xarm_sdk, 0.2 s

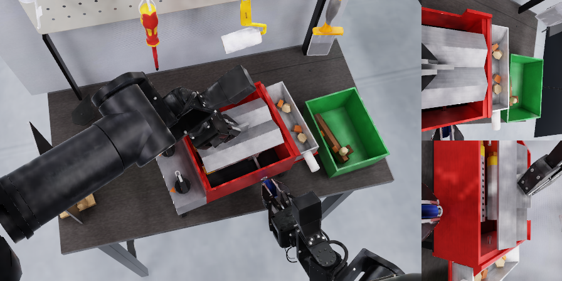R 360 -143 78, 90 13 -43, 15 -99 1, 17. L 474 -81 172, 9 -57 -82, -99 -15 0, 6. Camera 142 44 953, 38 -10 -92, -25 -97 0
right.set_servo_cartesian([360.3, -143.0, 77.5, 179.0, -64.8, 9.4])
right.set_gripper_position(136)
left.set_servo_cartesian([474.0, -81.3, 172.4, -179.8, -35.0, -81.7])
left.set_gripper_position(49)

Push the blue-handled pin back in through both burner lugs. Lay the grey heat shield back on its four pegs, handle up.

right.set_servo_cartesian([368.3, -141.1, 78.7, 179.7, -65.0, 8.8])
right.set_gripper_position(0)
left.set_servo_cartesian([473.9, -81.2, 172.1, -179.8, -35.0, -81.7])
left.set_gripper_position(0)
